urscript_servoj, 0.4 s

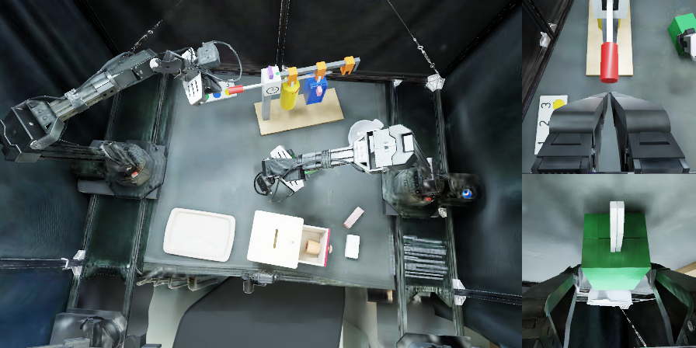R joints 2 34 -5 -15 90 -24, 42 -97 46, 28 -49 -83, 85 52 -2, 64. L joints 44 -25 30 -22 49 36, 197 176 258, 18 -62 -77, -96 -28 0, 0. Camera -275 21 1054, 27 2 -96, 7 -100 0
servoj([0.0295, 0.5959, -0.0901, -0.2667, 1.5792, -0.4253]) # right
rq_move(4) # right
servoj([0.7605, -0.4337, 0.5262, -0.3836, 0.8485, 0.6222]) # left
rq_move(255) # left

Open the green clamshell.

servoj([0.0291, 0.6102, -0.1056, -0.2429, 1.5799, -0.4171]) # right
rq_move(0) # right
